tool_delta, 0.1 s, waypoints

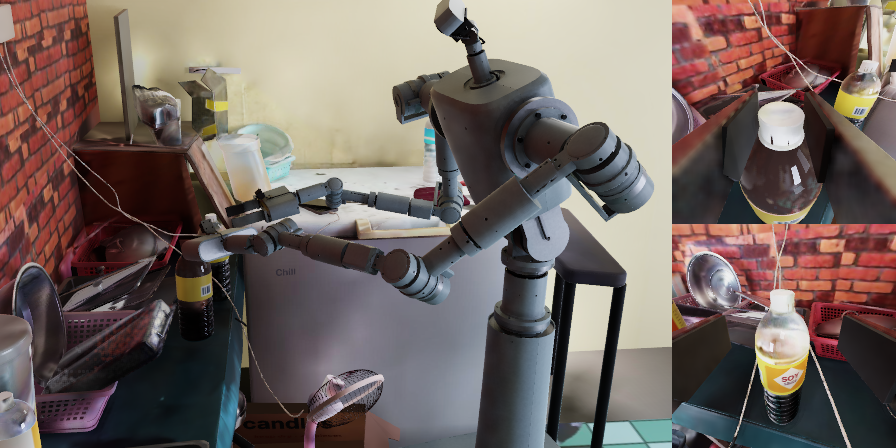R -289 685 1938, -93 21 -31, -31 0 95, 88. L -350 648 1639, -64 28 71, 74 -1 67, 34. Base. Head -29 49. Camera 930, 0 34 94, 100 0 0

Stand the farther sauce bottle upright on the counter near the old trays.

R500500500500500500499 L502500503500500500484 B500500500 E502500
